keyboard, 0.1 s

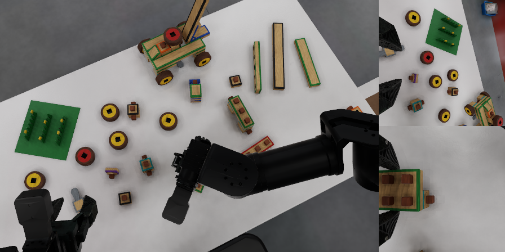R 20 969 184, 4 99 11, -92 0 39, 63. L -248 801 92, -6 79 61, 100 0 10, 48. Camera 1004, 0 95 31, 100 0 0

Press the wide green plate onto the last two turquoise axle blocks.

R> a1 r3 w1 x41 L> x1
